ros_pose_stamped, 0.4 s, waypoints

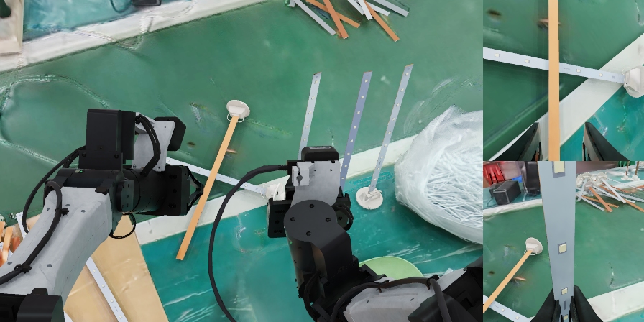R 400 -191 125, 95 -23 -23, -25 -97 -6, 9. L 459 -44 68, 27 -59 -76, -55 -75 38, 30. Camera 2 4 848, 51 -15 -84, -32 -95 -3
right_pose: {position: {x: 0.4001, y: -0.1913, z: 0.1253}, orientation: {x: 0.776, y: -0.116, z: 0.618, w: 0.055}}
right_gripper: {position: 0.0087}
left_pose: {position: {x: 0.4586, y: -0.0437, z: 0.0679}, orientation: {x: 0.908, y: -0.235, z: 0.221, w: 0.269}}
left_gripper: {position: 0.0303}

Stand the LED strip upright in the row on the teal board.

right_pose: {position: {x: 0.3895, y: -0.2017, z: 0.1088}, orientation: {x: 0.780, y: -0.125, z: 0.608, w: 0.081}}
right_gripper: {position: 0.0000}
left_pose: {position: {x: 0.4636, y: -0.0436, z: 0.0503}, orientation: {x: 0.913, y: -0.235, z: 0.219, w: 0.252}}
left_gripper: {position: 0.0296}
